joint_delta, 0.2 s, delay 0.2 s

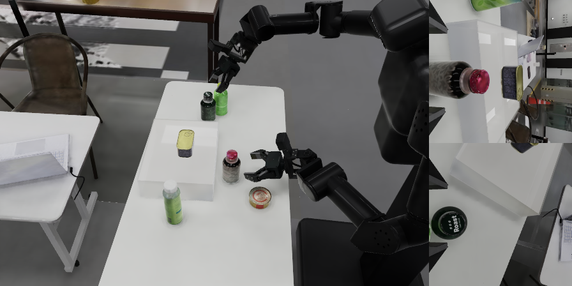R joints -50 -55 47 -84 -54 58 17, 579 -346 176, 50 27 -82, 47 -88 0, 67. L joints -6 25 -55 -105 32 9 48, 431 10 105, 93 -17 -33, -18 -98 1, 88. Camera 461 865 1050, 7 -71 -70, -99 -10 0

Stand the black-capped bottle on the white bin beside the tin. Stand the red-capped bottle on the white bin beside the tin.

R490497515520522488528499 L497482489524489496499501
